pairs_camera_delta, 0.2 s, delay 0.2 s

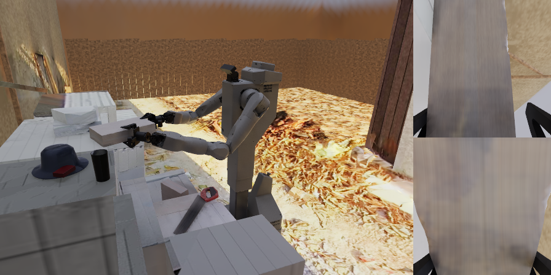R -438 -93 1841, -75 27 -60, -3 -93 -37, 73. L -499 -18 1619, -98 -11 18, 4 -94 -35, 90. Base. Camera 1193, 0 -94 -34

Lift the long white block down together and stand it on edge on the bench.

R: position x=-1 y=-10 z=-1 rotation rx=-1.0 ry=+0.0 rz=+1.3 grip=-41 | L: position x=-12 y=+0 z=+1 rotation rx=-0.1 ry=-0.2 rz=-0.3 grip=-1 | base forward=+0 left=+0 turn_left=+0.0
